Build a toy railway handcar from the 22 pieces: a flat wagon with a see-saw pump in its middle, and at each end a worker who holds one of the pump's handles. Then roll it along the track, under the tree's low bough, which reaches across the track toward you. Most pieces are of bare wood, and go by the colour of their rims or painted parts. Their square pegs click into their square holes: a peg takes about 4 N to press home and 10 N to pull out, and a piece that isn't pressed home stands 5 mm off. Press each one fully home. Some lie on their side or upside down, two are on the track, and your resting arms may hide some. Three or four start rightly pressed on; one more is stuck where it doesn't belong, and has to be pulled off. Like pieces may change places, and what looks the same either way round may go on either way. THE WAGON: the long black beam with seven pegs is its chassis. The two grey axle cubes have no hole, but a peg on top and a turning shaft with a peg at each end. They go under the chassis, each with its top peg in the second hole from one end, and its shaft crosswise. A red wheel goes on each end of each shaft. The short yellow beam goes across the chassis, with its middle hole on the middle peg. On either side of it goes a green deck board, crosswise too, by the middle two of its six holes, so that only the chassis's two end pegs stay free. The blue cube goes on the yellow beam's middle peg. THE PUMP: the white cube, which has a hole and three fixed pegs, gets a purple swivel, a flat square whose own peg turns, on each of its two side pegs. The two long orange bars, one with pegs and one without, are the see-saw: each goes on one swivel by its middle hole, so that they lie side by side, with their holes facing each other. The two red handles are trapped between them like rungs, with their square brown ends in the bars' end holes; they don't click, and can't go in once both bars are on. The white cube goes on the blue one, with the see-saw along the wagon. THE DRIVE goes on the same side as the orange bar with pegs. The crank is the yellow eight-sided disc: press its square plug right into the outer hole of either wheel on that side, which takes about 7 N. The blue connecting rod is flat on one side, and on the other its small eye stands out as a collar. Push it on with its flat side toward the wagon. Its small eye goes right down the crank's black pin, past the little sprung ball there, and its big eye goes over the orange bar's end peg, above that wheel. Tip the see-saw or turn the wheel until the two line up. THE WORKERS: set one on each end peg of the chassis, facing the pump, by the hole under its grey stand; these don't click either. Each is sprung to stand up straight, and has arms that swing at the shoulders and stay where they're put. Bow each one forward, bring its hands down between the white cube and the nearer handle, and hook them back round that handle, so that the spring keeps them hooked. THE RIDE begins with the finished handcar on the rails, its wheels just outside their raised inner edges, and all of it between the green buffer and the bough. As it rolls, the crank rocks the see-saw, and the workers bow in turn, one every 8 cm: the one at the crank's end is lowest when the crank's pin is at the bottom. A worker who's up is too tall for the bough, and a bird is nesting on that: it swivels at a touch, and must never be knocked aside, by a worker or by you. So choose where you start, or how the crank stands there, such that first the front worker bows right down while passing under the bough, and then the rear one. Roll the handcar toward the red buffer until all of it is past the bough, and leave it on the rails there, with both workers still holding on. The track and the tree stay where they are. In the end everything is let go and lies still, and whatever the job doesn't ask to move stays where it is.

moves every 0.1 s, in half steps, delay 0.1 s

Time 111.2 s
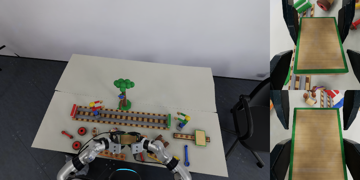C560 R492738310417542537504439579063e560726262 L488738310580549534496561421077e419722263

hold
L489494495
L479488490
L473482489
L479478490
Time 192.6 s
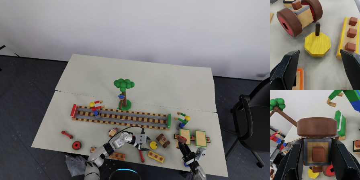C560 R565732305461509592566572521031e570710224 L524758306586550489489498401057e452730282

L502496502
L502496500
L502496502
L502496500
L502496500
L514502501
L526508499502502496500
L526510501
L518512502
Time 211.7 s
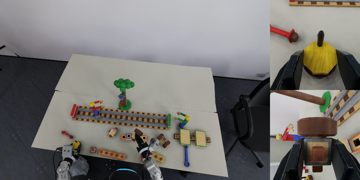C560 R505737315461528588534593485031e538747239 L415759307509551586600497491043e426731226

R496496498 L514428497515518509490
L522422504528530515490
L529430507532536517490
L531442505534538519490
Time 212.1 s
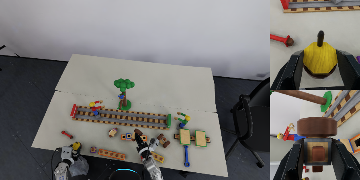C560 R505737315461527588534593486031e538747239 L419751305519546587597502477043e425729224

L530450503534538521490
L528458499532536521490
L532464497530536521490
L534468497530536521490
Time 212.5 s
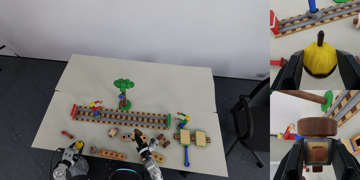C560 R505736315460527588533593486031e538747239 L425745304534534588589517458043e426729223

L534470497530536521490
L534472495530538521490
L536472495530538521490
L535476493530536521490
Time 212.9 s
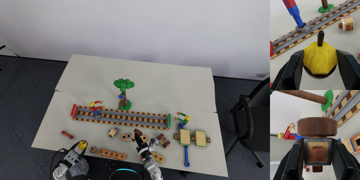C560 R505736315460527588533593486031e538747239 L430742303548527584578531445043e426730223

Re490502499 L535478493530536521490
Re488502499 L535478493530536523490
L535480491530536523490
R502500502 L537480490530536523490
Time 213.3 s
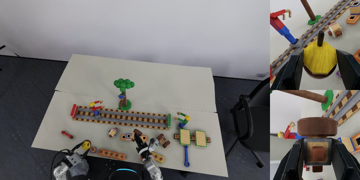C560 R504736315459527587533593487031e537748238 L437740302564521574559550436043e426732227

R502500502 L537482490530536523490
L537482490531534525490
L537484490529534525490
L537486490529534525490
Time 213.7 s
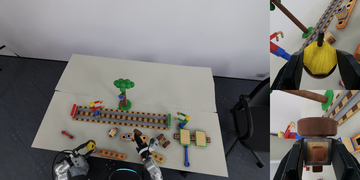C560 R504736315459527587533593487031e537748238 L443739300574519565541564435043e426733230

L537488490529534525490
L537488490531534525490
L537488490531534527490
L537490490531532527490
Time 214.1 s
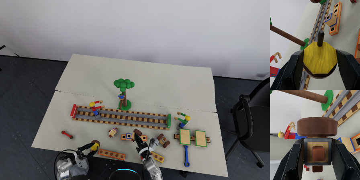C560 R504736315460527587533593486031e537748238 L450737299582521553518578440043e425734235

L537492490529532527490
L539492490531532527490
L539490488531532527490
L539492488531532529490
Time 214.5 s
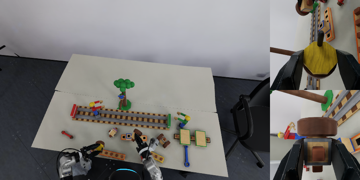C560 R505736315460527587533593486031e537748238 L457737298587528540493588452043e425735240

L539494488531532529490
L541494490531532529490
L541496490531530529490
L541498490533530529490
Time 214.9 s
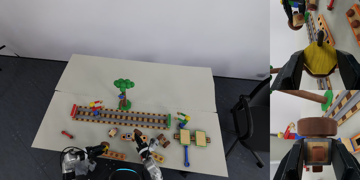C560 R505736315460527587533593486031e537748238 L463737296588538530471591469043e425735245

L539498490533530529490
L539500490531528529490e495490527
Re490502499 L541500490531528529490e493490527
Re488502499 L541502490531528531490
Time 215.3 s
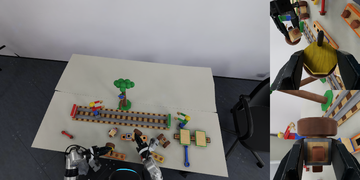C560 R505736315460527588533593487031e536748238 L470738295584549524452587490043e425735249

L543500492533528529490
R502506500 L541502492533526531490
R502504500 L540504494531526531490
R500504498 L542506494531524529490
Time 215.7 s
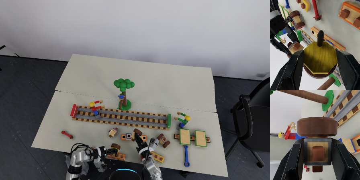C560 R505736315460527588533593487031e535748238 L476738295578558522439578510043e426735254

L542508494531524529490
L542508496531522531490e504488540
L542510498531522531490e502480544
L540510500531520529490
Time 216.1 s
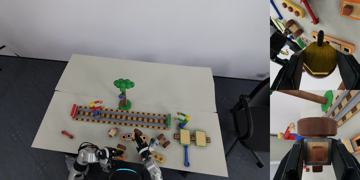C560 R505736315460527588533593486031e535748238 L484740295568569525427560534043e429734262

L538510502527518526490
L528508503522516522490
L521506506516512517490
L517504506513510513490e501478526
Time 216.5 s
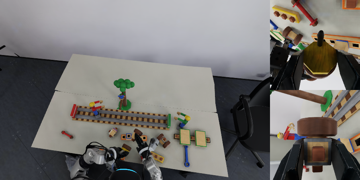C560 R505737315460527588533593486031e535748238 L489741295562574528424546546043e430732268

L515500509513508511490e499476526
L513500511513508511490
L517500508511508509490
L515500511511508511490
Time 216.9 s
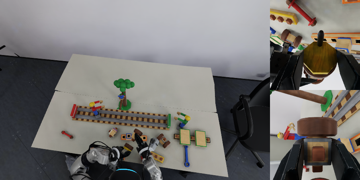C560 R505737315460527588533593486031e535748238 L492742296558575531423538552043e431730272

L507500509509504507490
L503498506504504504490e497486510
L500496504e493488507
L500494504
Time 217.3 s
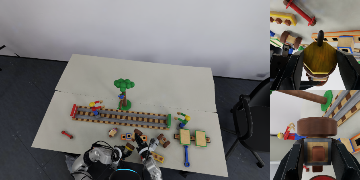C560 R505737315460527588533593486031e535748238 L493742297555577532423533554043e432729274

L502494502
L500494504
L500494504
L500494504
L500494504
L500494504
L500494504
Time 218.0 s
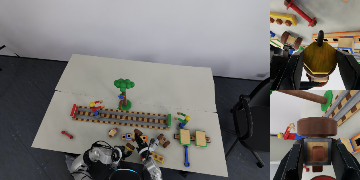C560 R505736315460527588533593486031e535748238 L493742297556577532423534554043e432728274

L498496504
L498498502
L498498504
L498496504
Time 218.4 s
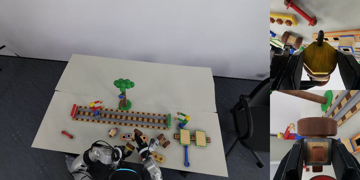C560 R505736315460527588533593486031e535748238 L493742297556577531424533556043e432728275

L498498504
L498498502
hold
L502490516501494508490
L505482530500490516490
L504488522497492512490
L501500506495496507490e501480514
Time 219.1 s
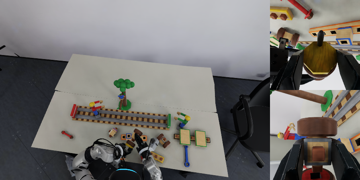C560 R505736315460527588533593486031e535748238 L494739301550579535420527553043e434725278

L498504498e494490503
hold
hold
hold
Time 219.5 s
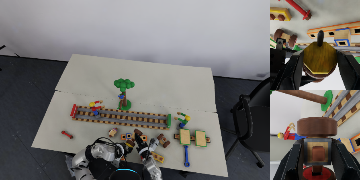C560 R505736315460527588533593486031e535748238 L494740301549580534419527552043e434723280

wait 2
L500498500502502498490
hold
Le492490501
Le494490501
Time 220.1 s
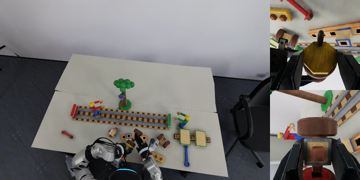C560 R505736315460527588533593486031e535748238 L494739300551579533420528554043e433723279

hold
hold
hold
hold
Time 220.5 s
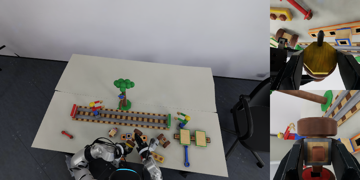C560 R505736315460527588533593486031e535748238 L494740301550580534420528553043e433722280

L502500504
L505500508
L507500509
L505502510
L505502508e499482508
